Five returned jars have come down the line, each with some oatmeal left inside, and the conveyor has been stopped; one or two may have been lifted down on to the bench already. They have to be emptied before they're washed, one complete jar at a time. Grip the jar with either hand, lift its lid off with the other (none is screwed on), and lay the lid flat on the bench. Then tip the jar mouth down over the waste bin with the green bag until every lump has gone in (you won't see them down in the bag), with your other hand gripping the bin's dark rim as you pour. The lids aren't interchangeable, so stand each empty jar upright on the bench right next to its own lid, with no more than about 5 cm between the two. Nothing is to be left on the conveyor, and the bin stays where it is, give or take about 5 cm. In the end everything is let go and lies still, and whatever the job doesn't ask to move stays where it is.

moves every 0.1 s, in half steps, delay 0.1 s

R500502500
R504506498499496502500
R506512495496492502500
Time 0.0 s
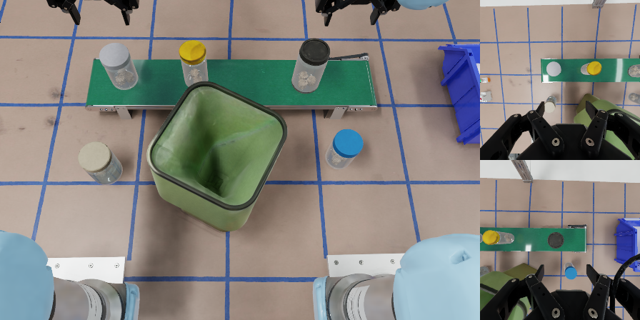C568 R557641385503599511600497502087 L441635378498600501600502502087

R511522491495486504500
R518530488493480507500
R523540482492474509500
R528548478491468513500
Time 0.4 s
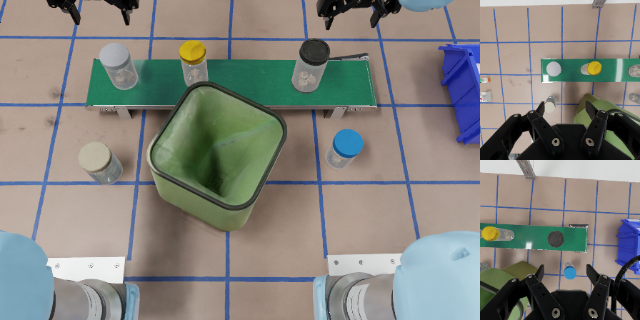C568 R558643384501600509600499507087 L441635378498600501600502502087

R529556472490462515500
R532562468490458518500
R534566465491454520500
R533568462494450523500
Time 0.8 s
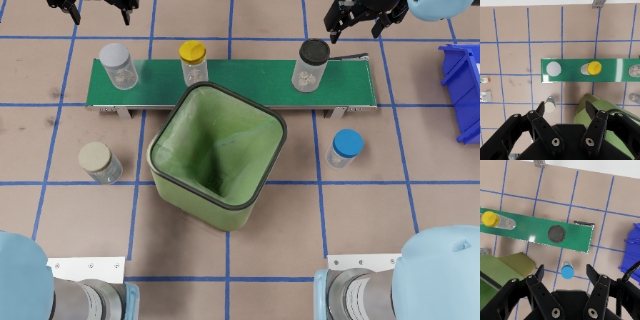C568 R562649381494600505597505522087 L441635378498600501600502502087

R533570460496448527500
R532572457499446529500
R531572456502444533500
R529572454505444535500
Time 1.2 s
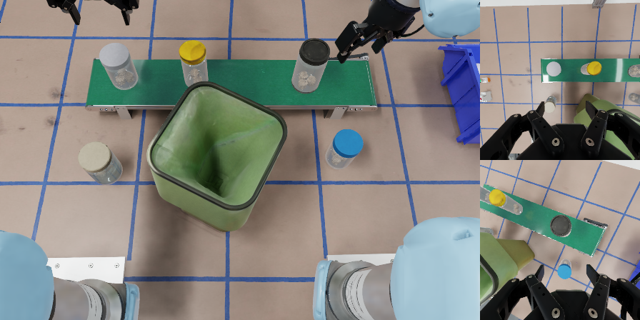C568 R566658376483599500590516542087 L441635378498600501600502502087

R527570453509444536500
R525568454514444536500
R522564454520446538500
R519560455524448539500
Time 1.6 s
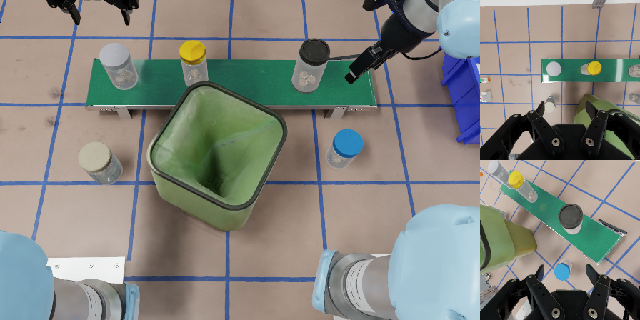C568 R569667371469595497574526562087 L441635378498600501600502502087

R517556458527450538500
R515552461531454539500
R513548463535456537500
R511544466537460535500
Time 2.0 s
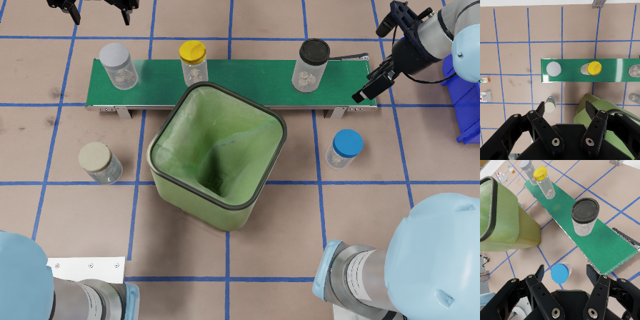C568 R571674366455589499555529579087 L441635378498600501600502502087

R509540470539464532500
R507536473540468530500
R506530477541472526500
R506526480540474523500
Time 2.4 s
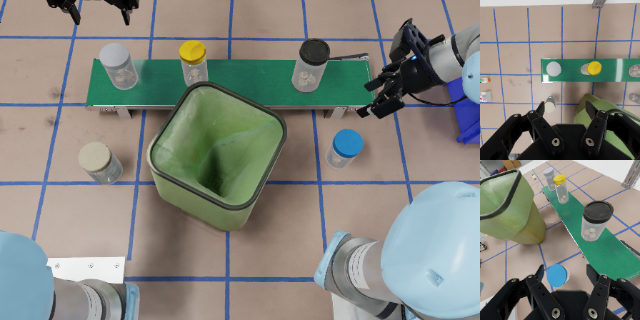C568 R572679362442582504537522590087 L441635378498600501600502502087

R504522483538478522500
R505520486536482518500
R504516488533484516500
R504514491528488512500
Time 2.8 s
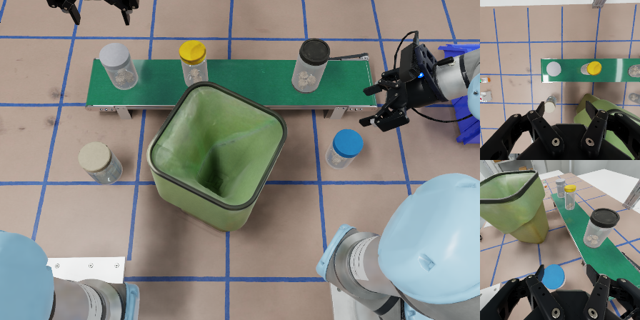C568 R573682360434575510527510596087 L441635378498600501600502502087

R503510492523490509500
R502506494515494506500
R502504497509496504500
R501502498505498503500
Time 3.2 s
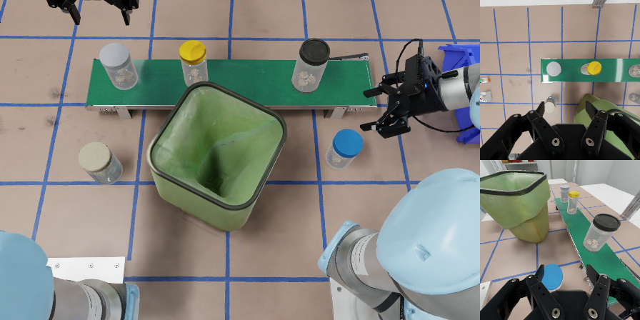C568 R573683359431571515522502598087 L441635378498600501600502502087

hold
hold
hold
hold
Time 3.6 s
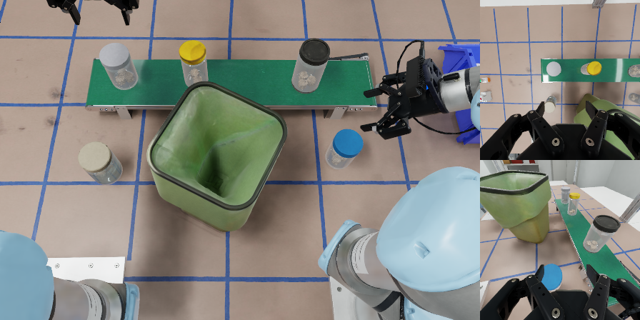C568 R573683359430570515521500598087 L441635378498600501600502502087

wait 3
R506514495501502503500
R526550479499504512500
R547592457502508526500
R560624435507514539500
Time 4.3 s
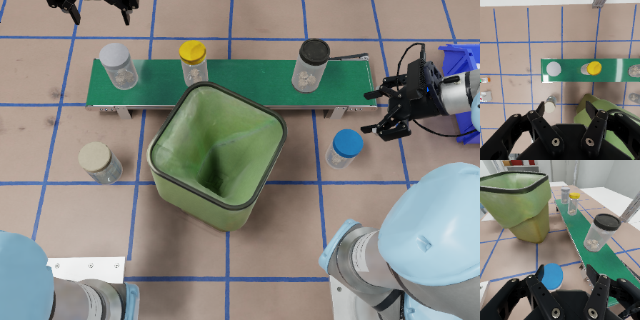C568 R575685358429568516522501598087 L441635378498600501600502502087

R557636418513518548500
R544624416519522550500
R527594429518522541500
R514560451514516529500
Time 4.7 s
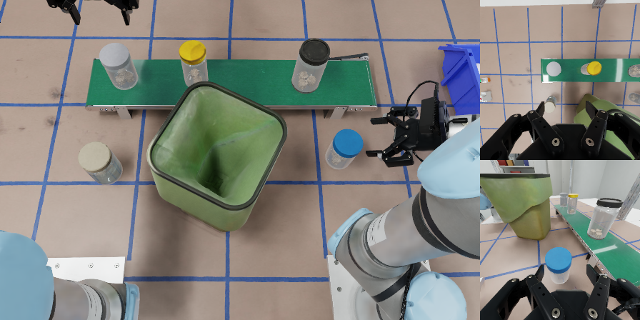C568 R582701350419554523528502596087 L441635378498600501600502502087

R507534473509512518500
R502516487506506509500
R502508494504502505500
R499502497
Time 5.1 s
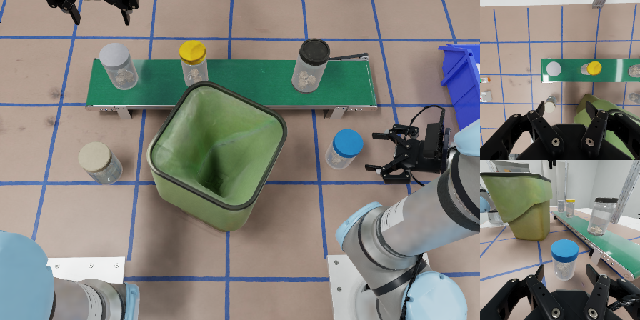C568 R583706345416545530533500594087 L441635378498600501600502502087

hold
hold
hold
R494506505
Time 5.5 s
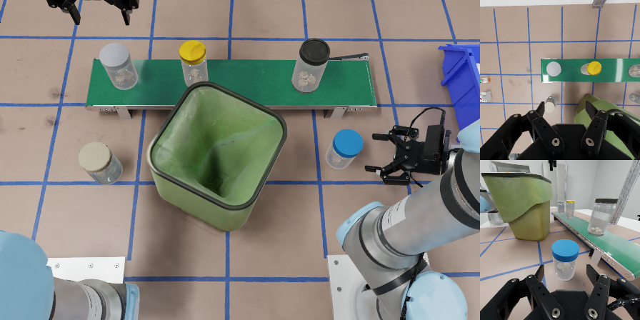C568 R583706345415544530533500594087 L441635378498600501600502502087

R475522515498502499500
R450540523
R425554531
R412556532
